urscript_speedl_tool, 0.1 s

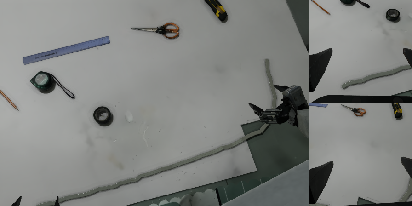R 307 987 337, -47 63 62, 81 3 58, 95. L -300 982 54, -2 62 79, 100 3 0, 95. Camera 1194, 0 95 30, 100 0 0

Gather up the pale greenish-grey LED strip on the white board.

speedl(in_tool([-0.059, 0.071, 0.047, -0.24, -0.18, 0.23]), a=5) # right
rq_move(45) # right
speedl(in_tool([-0.060, 0.025, 0.054, -0.46, -0.15, 0.48]), a=5) # left
rq_move(41) # left
